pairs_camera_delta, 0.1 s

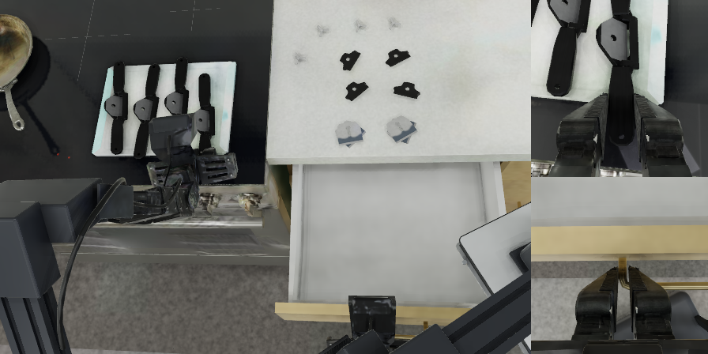R 187 270 890, 18 -18 97, 98 -2 -19, 9. L -114 -47 931, 7 -43 90, 99 -10 -13, 24. Camera 850, -16 -35 -92

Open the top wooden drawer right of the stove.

R: position x=-6 y=+22 z=-8 rotation rx=-1.2 ry=-0.9 rz=+0.6 grip=-9 | L: position x=+3 y=-1 z=-1 rotation rx=+0.3 ry=+0.3 rz=+0.0 grip=-12
